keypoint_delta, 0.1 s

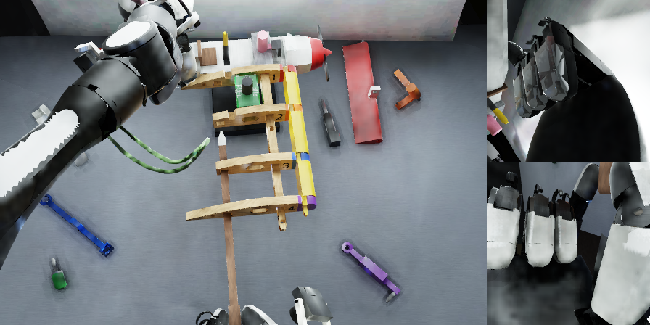R -11 644 111, -6 79 61, 100 1 8, 13, tips 38 91 67, 40 54 73, 25 72 4, 40 72 -9, 54 69 -26. L -95 635 473, 50 86 5, -10 0 99, 46, tips 28 -104 71, 31 -35 73, 17 -69 6, 31 -69 -8, 46 -70 -20. Camera 745, 0 90 44, 100 0 0

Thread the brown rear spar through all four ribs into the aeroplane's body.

R500498510514500502489500500t500501500i500499500 L500500500501500485498500514t500500500i500500500
